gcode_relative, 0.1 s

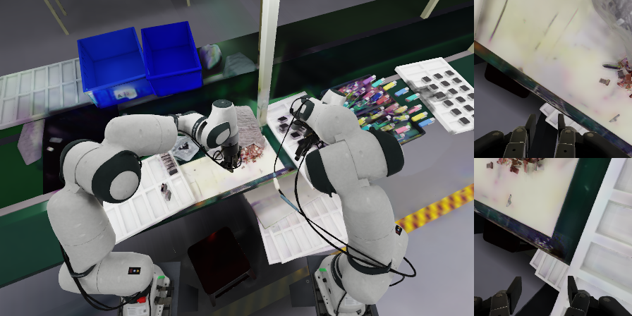R 510 -305 111, -25 29 -92, 63 -68 -39, 58. L 444 18 149, -21 -6 -98, 80 -59 -13, 30. Camera -104 3 1147, 52 0 -86, -4 -100 -2

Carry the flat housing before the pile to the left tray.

T1 G91 G1 X3.8 Y-13.6 Z-0.4 A-2.6 B0.9 C-1.4 S58.2
T2 G91 G1 X3.1 Y-3.8 Z-5.3 A0.2 B-1.1 C-1.5 S30.4
